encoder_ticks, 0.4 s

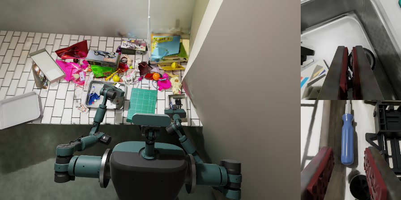R joints 149 -107 51 84 -27 -72 -145, 451 -169 48, 63 6 -77, 10 -100 1, 23. L joints -154 -103 104 -87 3 79 9, 579 275 54, 45 -21 -87, -42 -91 0, 2. Camera 46 1 1324, 34 1 -94, 6 -100 1
3744,832,2634,3009,1741,1224,396,23,296,881,3236,1053,2077,2945,2153,2

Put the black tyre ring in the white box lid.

3740,817,2624,3093,1735,1143,361,22,283,871,3248,950,2085,3055,2145,0
